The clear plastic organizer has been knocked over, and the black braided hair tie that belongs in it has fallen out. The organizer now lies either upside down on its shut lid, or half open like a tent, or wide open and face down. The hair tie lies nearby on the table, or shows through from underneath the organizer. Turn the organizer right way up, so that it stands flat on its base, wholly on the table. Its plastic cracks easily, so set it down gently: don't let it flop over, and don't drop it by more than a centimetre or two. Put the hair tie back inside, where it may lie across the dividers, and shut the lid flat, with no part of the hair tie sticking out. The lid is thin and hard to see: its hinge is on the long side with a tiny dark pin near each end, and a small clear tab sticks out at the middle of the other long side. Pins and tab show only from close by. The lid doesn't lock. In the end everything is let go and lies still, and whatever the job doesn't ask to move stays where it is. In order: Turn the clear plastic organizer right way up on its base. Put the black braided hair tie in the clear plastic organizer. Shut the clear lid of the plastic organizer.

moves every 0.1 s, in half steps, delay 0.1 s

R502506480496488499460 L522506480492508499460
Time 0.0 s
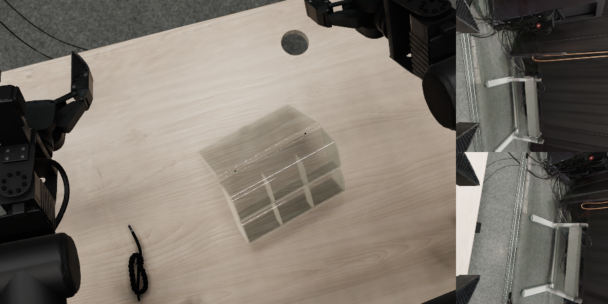C575 R544694375468560574591498541108e592652250 L433693345488528595599501513108e459654202

R505512462490474498460 L544514459485516495460
R510514467492480497460 L539512462486514497460
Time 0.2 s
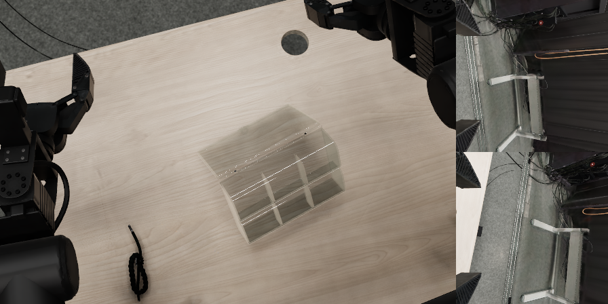C575 R543695371461562568587500550087e596652250 L437694341493533594600500507086e459654199

R510512467492480497460 L540512461486514497460e460486462
R502516456488472500460e569478511 L551514454485518495460e452482461
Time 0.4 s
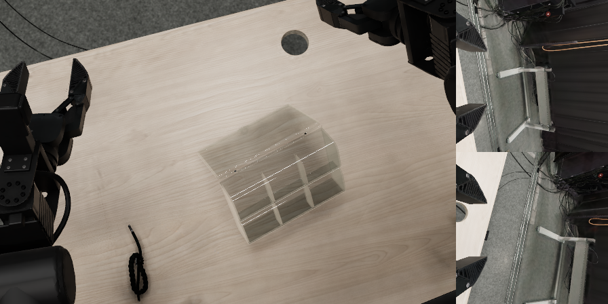C575 R544696368457564564583501555062e602650250 L441695338497537593600498503061e455653195

R512512470492480497460e559478511 L540514461488514498460
R514512470493480495460 L544514461486514497460
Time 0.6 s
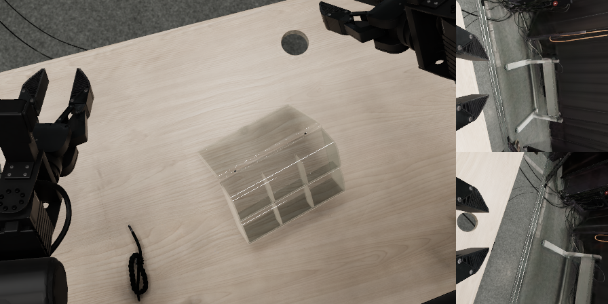C575 R546697365453566558579502561035e607648251 L445696334503541591600498498034e452651192

R502516454490472498466 L551518452482518497466
R510512467492478499478 L539510462486514497478
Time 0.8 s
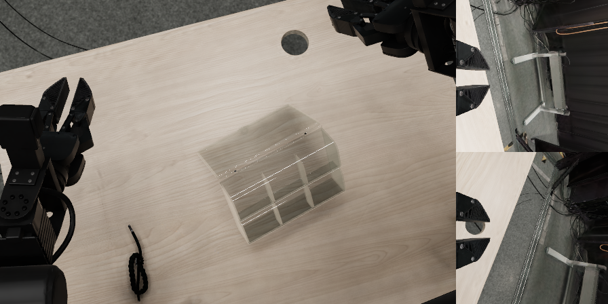C575 R545698361447568551572504569009e612646252 L449698329508547588600497492007e450651190

R508514465492478499492 L542512461487514496493
R506516456490474498500 L551514454485518495500
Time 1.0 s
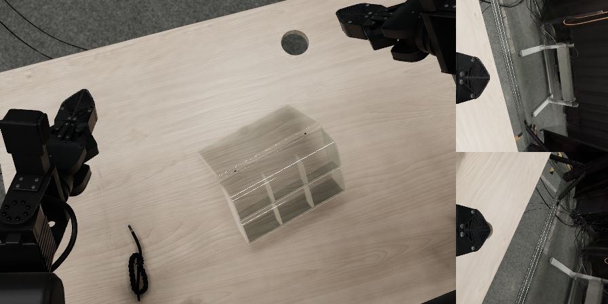C575 R545699357443569545567506574000e616644253 L453699326513550586599495488000e449650188

R510516467492480497500 L539514462486514497500
R510516465491478496500 L539512462486514497500
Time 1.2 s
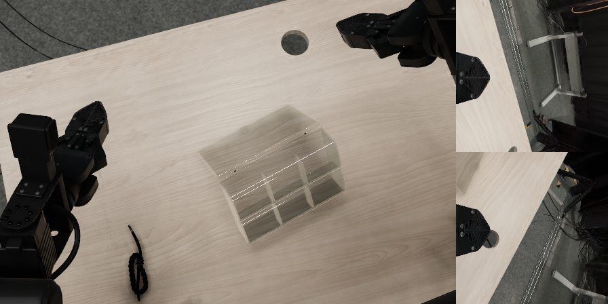C575 R546700354441571538561508579000e619642254 L457700322518554582598493483000e447649187

R506516456488472498500 L549514454485518495500
R509510473492480497500 L540512461487514496500
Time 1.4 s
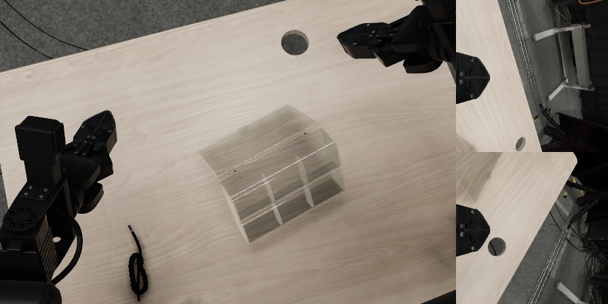C575 R547702349438573529553511584000e622640255 L462701318523558578597490478000e446648186

R507512471492480499500 L540512461486514497500
R505512460490474500500 L549514454484518497500
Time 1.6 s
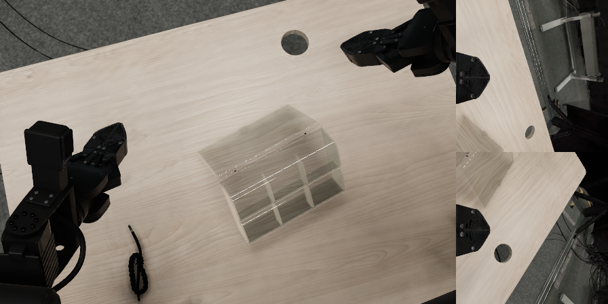C575 R547703346436573523547514587000e624637257 L465703314527562574596488475000e444647185

R510512469492480497500 L542512461487514496500
R507514471492478497500 L542514461487514496500
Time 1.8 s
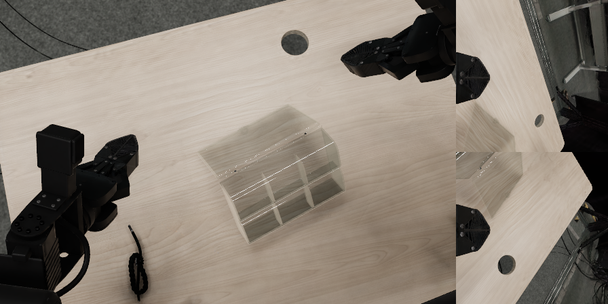C575 R548704342435575515540516590000e626636258 L470704310532565569594486470000e443646185

R505516460490472498500 L549516454483518495500
R509514471494480499500 L541512463486514497500
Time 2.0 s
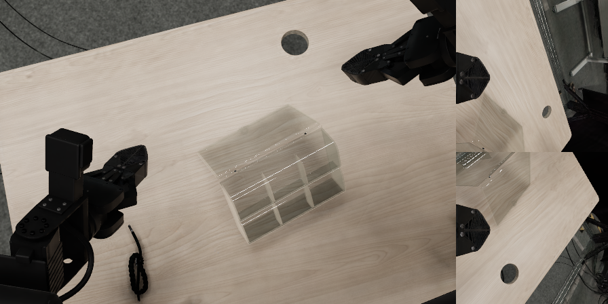C575 R548706338434575506531520593000e627634260 L474706305537568563592482465000e441646185

R509514473494480499500 L537512466488514498500
R508518467492478499500 L540516461487516496500
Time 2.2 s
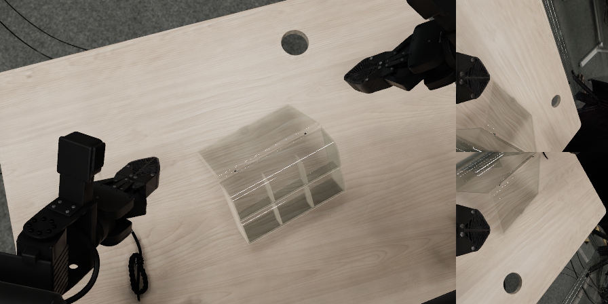C575 R549707335434575500524522595000e628633261 L478707302540570559590480462000e440645186

R507518471492480497500 L539516462487514496500
R503510484496488497500 L522508480494508499500
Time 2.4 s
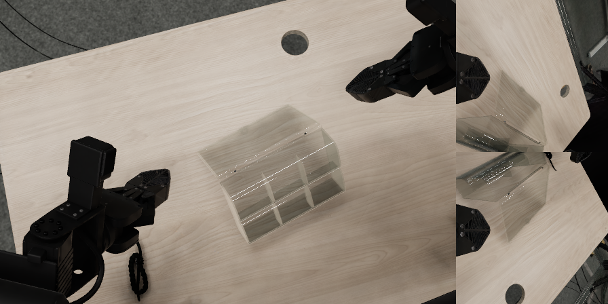C575 R550709331435576493517524595000e628632262 L481709298544573553588477459000e439645186

R502506488496490499500 L519508483494506499500
R505508485496490499500 L520508481494508499500
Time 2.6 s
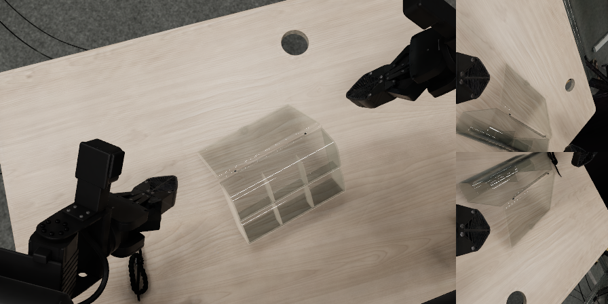C575 R550709330435575489514526596000e628632263 L483710297545573551587476458000e439645187

R504510487496490499500 L522508482494508499500
R504506489496492499500 L517508485494506499500
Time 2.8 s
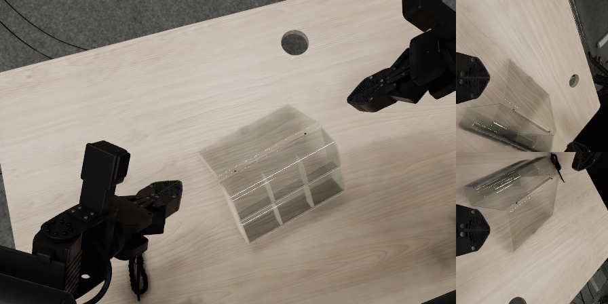C575 R550710328436575486511527596000e627631264 L485710295547574548586475456000e439645187

R503504492498492500500 L515506486494504499500
R501504492498492500500 L512504488496504499500
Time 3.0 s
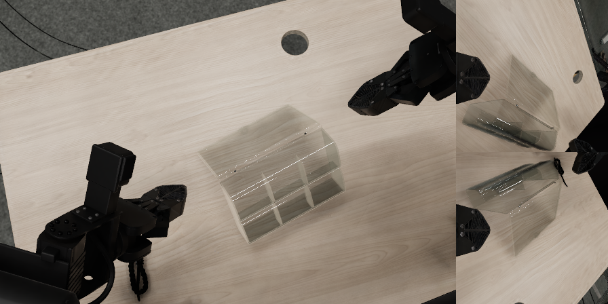C575 R550711327436575483508528596000e627631265 L486711294547575546585474455000e439645188

R501506492498494498500 L514504488496504497500
R501504492498494500500 L514504488496506497500
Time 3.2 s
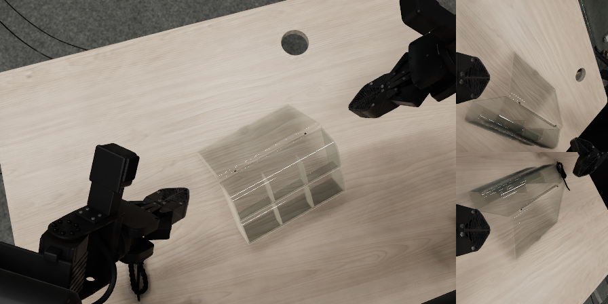C575 R551711326437576482506529596000e627631265 L488711293549575545585473454000e438645188

R501504492 L510506488496504499500
R503504496 L505504493
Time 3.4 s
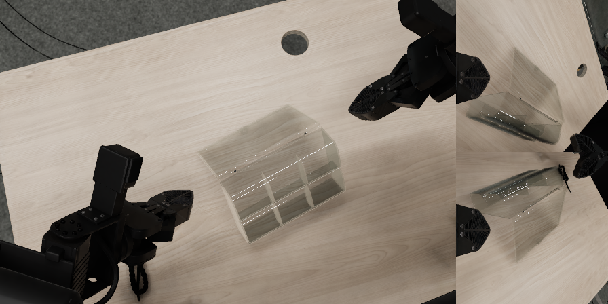C575 R551712326437575480505529595000e627631265 L488712292549575543584472453000e438645188

L503502496
hold
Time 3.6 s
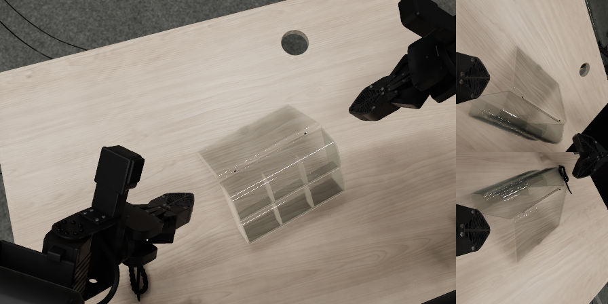C575 R551712326437575480505529596000e627631265 L488712291549576543584472454000e438645188

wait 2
R497516483486506497500 L516516493490494488500
R496532469472514495500 L529530487482486478500
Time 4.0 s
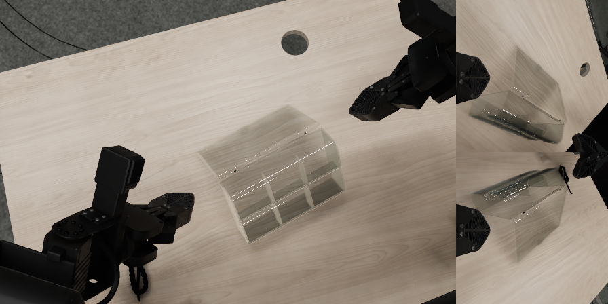C575 R551713324438575479507532594000e626632265 L490713291551575542583468455000e440646189

R489536461466520496500 L532540483478482476500
R488534465468520496500 L532540483478480476500
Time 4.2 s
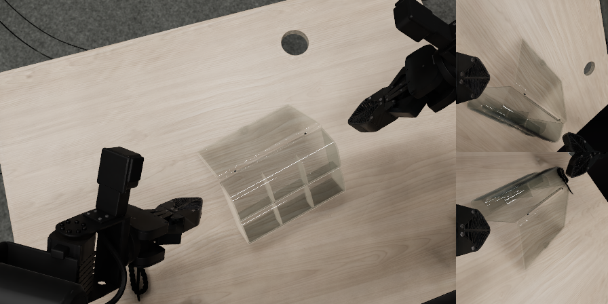C575 R551717320437573474514544589000e624633266 L493716289555573540583458463000e444648189

R487532471474516497500 L529538487481484480500
R486530475480512498500 L523534494486488485500
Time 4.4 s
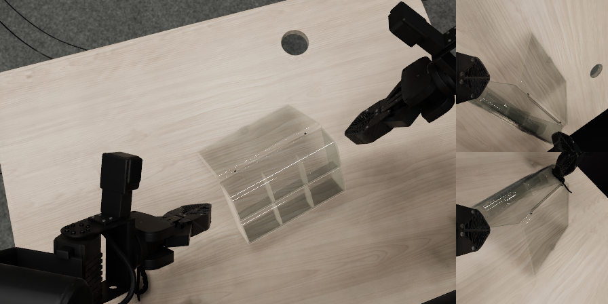C575 R550721317437572471520552583000e621635266 L497720288558572538581449471000e448649189

R483520483490506498500 L520524502492494490500
R480512488 L519514510
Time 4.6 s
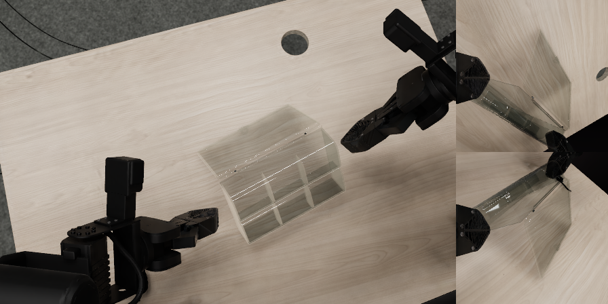C575 R548723315436571469522555580000e619636266 L498723287560571537580446475000e450650190

R477504492 L522504514
R476500489 L522502512
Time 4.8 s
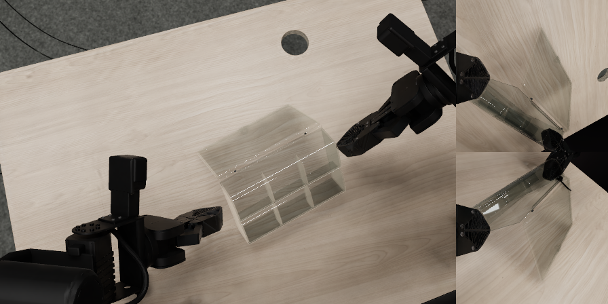C575 R546724314437571469523555580000e618637266 L501723289560571537580445475000e451651192

R479500490 L517500509
R480498488 L517498507
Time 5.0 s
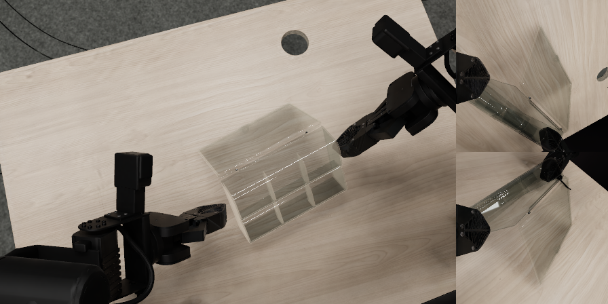C575 R546724314437572470524554581000e618637265 L501724290559572537580446476000e452652192

R480472488510492510500 L517472507513506506500
R477446490523486518500 L517446507526512513500
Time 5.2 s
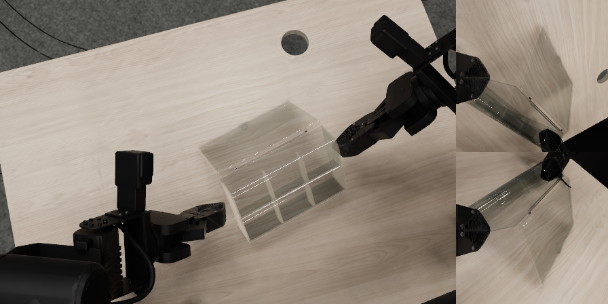C575 R546723315437573472522551583000e620637264 L500724290557573538582449474000e451651191

R480450488529484522500 L517446505532518512500
R479468484529486520500 L516462501532518512500
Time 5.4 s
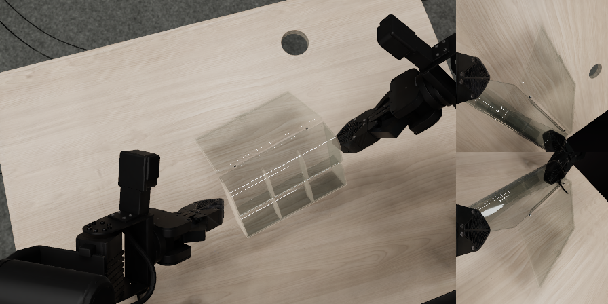C575 R545718316434572477515542590000e624636261 L499719292554572543584458465000e449650188

R481486480514490513500 L521478496519512506500
R485492481501496506500 L525486494507506497500
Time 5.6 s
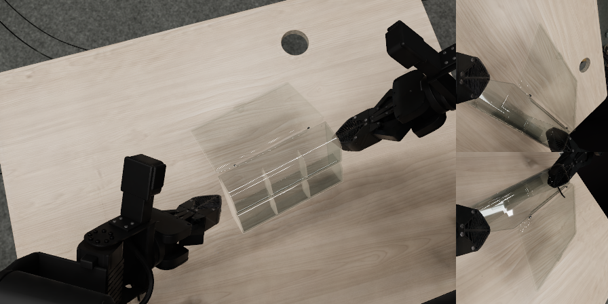C575 R545717315432571481511536593000e626635258 L499718291553571546584465458000e447648186

R484492487 L522488502503504494500
R482492487497498506500 L520486504503502494500
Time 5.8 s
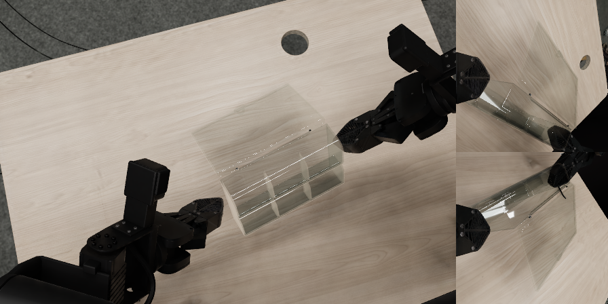C575 R545717315432571481511536593000e627635258 L499718291553571546584465458000e446648186

R482492489497496506500 L520486504
R482492489497496506500 L520486504
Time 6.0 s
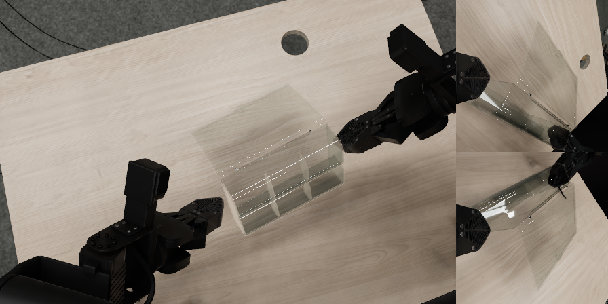C575 R545717315432571480511536593000e627635258 L499718291553571546584465458000e446648186

R482492489 L520486504
R482492489 L520486504
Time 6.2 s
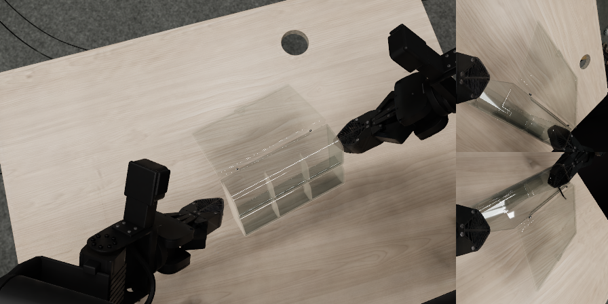C575 R545717315432571480511536593000e627635258 L499718291553571546584465458000e446648186

R482492489 L520486504
R478490486512494510500 L514486503514510503500
R475488483526490515500 L509484504526516511500
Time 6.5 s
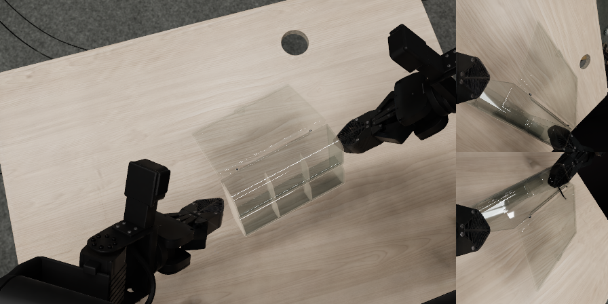C575 R544716316431571483509532594000e628635256 L499717291552571548584468456000e445647185

R475492471528490515500 L509486496530522514500
R476494467528490515500 L510488490528522513500
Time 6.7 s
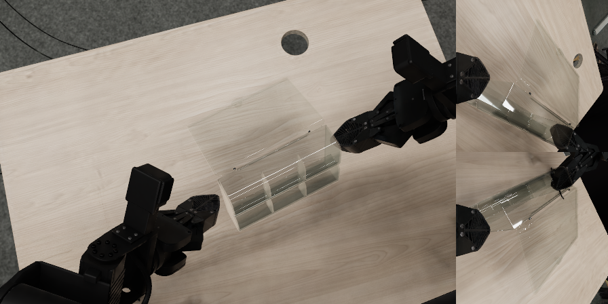C575 R543716315429569489506521598000e630635253 L497717292550569552583480447000e442645183

R472492464528490515500 L508486489528522513500
R472488462528492515500 L506486487528522513500
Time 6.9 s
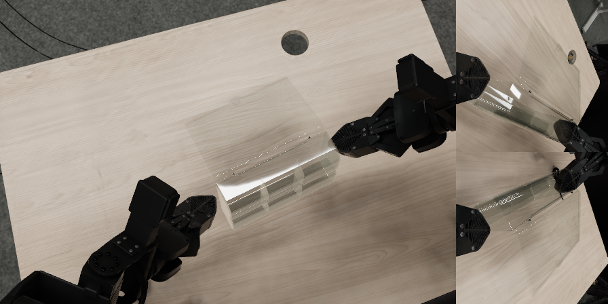C575 R542716313427568495502510599000e632635249 L496716291549567555580491440000e438643181

R470484462528492513500 L504484487526524513500
R469484460528492511500 L505484485526524513500
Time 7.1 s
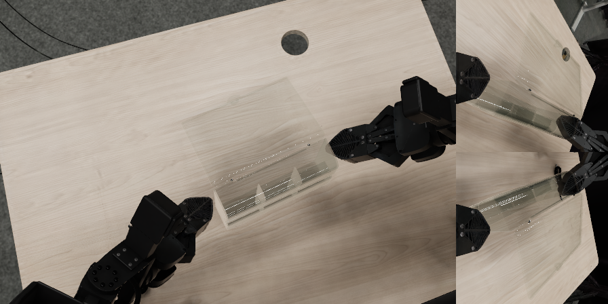C575 R541715311424566501501499600000e633634245 L494715290549565558575502434000e435640180

R469482460528494511500 L503484486528522513500
R469482458528494511500 L503486484528522513500
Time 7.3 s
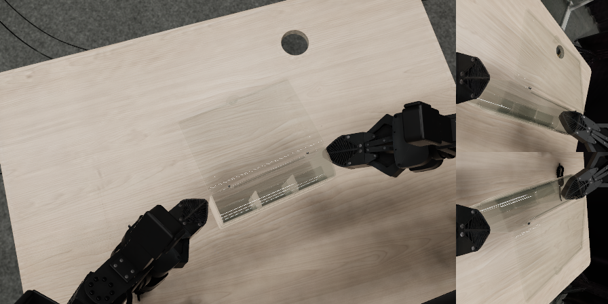C575 R539714309423563508500487599000e635633242 L492714290549563561570514430000e432638179

R467484457528492511500 L503486484528522513500
R467486457529492509500 L503486484528522513500
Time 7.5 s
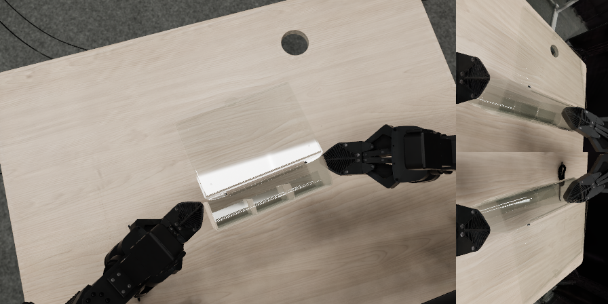C575 R538713307422560514498476597000e636633239 L490713289549560563563525427000e429635178

R467488457531494508500 L505490483528522513500
R468488455531494508500 L503492484528522513500
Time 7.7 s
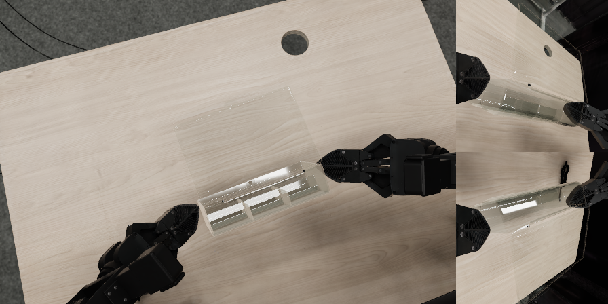C575 R536713305421558520497464593000e636633236 L489713288550556566556537426000e427633178

R467490457529494507500 L505496485528520515500
R469492460529492507500 L504496487528518515500
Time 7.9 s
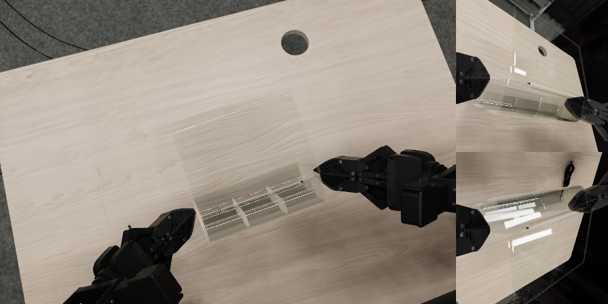C575 R535713303420554526497453588000e636633233 L487713287550553568548548427000e426632178

R470500464531492508500 L508502487528518513500
R472510466531492506500 L510508488530518514500
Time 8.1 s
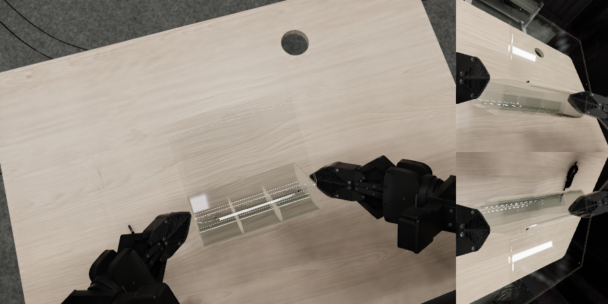C575 R534713301419550531495442581000e636633232 L486714286551550571541558430000e425632178

R475516469532492504500 L514514488530516516500
R478516474532492504500 L518516491530514516500
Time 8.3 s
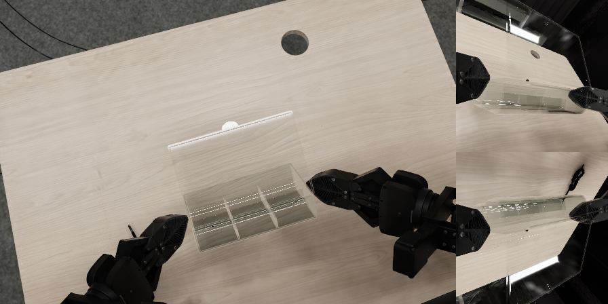C575 R533715299418546535494432573000e634635231 L485716286551546573533568435000e426633179

R482518478522494504500 L523518488519510508500
R484520479509494504500 L525522484510508502500
